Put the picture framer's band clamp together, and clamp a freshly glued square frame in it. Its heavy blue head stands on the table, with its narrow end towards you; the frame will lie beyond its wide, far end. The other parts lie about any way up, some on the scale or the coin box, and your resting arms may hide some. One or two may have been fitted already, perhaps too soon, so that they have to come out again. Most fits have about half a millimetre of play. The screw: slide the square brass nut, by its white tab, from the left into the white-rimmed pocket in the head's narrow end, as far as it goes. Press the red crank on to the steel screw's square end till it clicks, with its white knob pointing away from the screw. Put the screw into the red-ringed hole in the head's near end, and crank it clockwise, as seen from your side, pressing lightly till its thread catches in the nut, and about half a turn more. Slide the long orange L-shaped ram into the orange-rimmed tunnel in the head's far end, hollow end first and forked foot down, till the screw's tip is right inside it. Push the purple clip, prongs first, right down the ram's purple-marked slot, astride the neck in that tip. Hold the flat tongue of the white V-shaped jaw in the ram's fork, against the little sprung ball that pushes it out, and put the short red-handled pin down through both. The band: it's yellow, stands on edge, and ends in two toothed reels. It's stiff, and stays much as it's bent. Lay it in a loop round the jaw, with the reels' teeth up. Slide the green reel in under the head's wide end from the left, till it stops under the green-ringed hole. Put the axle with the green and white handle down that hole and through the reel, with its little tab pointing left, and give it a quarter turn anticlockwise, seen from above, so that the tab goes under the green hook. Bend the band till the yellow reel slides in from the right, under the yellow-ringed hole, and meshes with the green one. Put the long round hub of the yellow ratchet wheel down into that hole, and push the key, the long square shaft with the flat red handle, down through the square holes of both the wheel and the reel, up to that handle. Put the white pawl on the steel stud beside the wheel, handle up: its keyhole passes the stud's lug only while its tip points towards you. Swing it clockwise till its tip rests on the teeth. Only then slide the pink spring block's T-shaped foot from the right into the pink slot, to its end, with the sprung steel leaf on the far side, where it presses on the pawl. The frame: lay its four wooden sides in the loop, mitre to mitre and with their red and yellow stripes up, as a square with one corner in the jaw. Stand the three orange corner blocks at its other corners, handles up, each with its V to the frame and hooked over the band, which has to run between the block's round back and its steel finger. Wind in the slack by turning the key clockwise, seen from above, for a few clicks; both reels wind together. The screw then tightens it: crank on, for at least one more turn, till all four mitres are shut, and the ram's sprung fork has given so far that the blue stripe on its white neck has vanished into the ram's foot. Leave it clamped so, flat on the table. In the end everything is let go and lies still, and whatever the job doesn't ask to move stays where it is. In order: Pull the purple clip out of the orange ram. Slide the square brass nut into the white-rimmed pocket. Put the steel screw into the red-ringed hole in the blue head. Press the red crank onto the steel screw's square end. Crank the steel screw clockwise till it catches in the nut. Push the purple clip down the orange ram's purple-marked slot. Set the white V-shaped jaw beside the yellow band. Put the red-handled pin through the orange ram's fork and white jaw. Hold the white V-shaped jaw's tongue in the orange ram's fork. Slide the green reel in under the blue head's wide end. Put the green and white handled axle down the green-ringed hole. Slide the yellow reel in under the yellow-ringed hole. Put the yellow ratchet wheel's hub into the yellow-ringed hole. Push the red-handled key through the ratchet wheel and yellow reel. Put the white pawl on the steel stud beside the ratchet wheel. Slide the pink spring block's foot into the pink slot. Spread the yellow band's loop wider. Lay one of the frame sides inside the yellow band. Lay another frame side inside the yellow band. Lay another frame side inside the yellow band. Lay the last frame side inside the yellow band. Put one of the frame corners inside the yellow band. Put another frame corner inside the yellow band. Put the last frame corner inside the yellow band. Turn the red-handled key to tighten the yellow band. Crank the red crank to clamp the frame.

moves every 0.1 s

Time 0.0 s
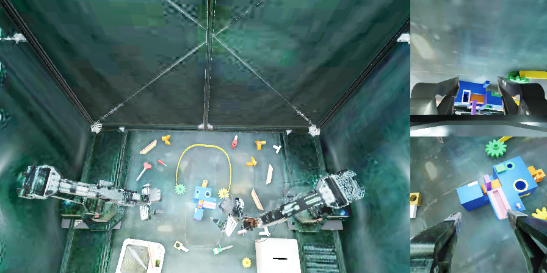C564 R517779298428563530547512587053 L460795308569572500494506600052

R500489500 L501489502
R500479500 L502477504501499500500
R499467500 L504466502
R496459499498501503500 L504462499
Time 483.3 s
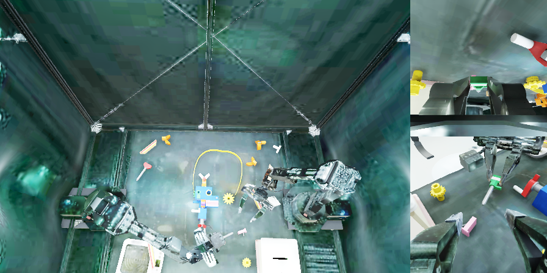C564 R548779293444535425420502560049 L522795271564570531458497591021

R481470528508509506500 L508459525493484500490
R476479536509511506500 L506464520493487500490
R475481539509513506500 L504467517493487500490
R476481540510513506500 L503468518493487500490
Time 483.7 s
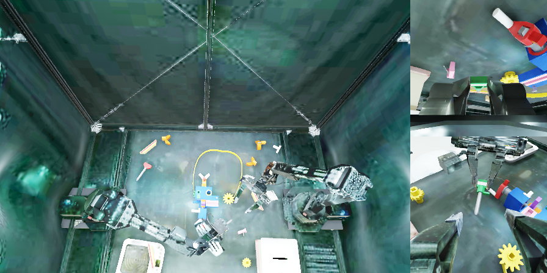C564 R543771302435538434427492568049 L522788281553575539442500581021

R477480539509513506500 L502470517493488500490
R478477540509513507500 L502470516492489500490
R478476541509514507500 L501472515492489501490
R479476540509514506500 L500472514492489501490
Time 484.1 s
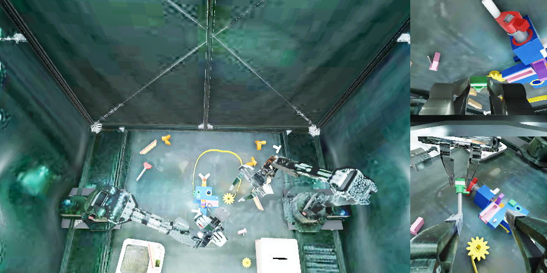C564 R536765315423540450439478576049 L521784289541582540429502570021

R480474540509514506500 L499474514492489501490
R481472540509514506500 L499474514491489501490
R483471540509514506500 L499475513492490501490
R483469539509514507500 L498475511491490501490
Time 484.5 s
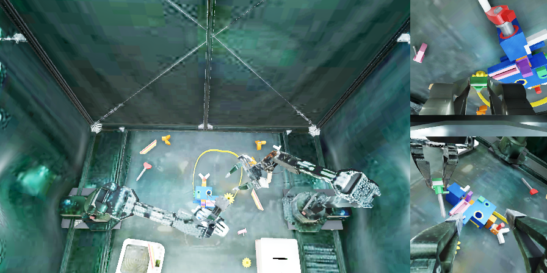C564 R531758326415541465451468581049 L518781295530588537419502559021

R484467539508514507500 L497476511491490501490
R485467538508514507500 L497476510491491501490
R486465538508515507500 L497476510490491501490
R486462538508515507500 L497476509490491501490
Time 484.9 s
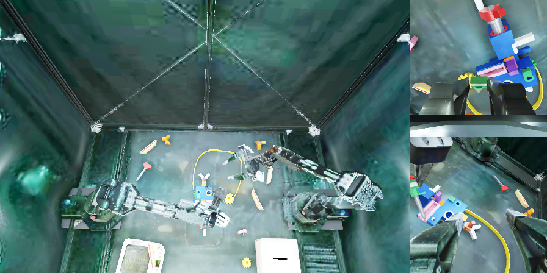C564 R528751335410539480463459583049 L516779299520593531413502550021

R487462537507514507500 L498477508490492501490
R489460536507515508500 L497477508490492502490
R490458536507516509500 L497477508489492501490
R490457534506515509500 L496478508490492501490
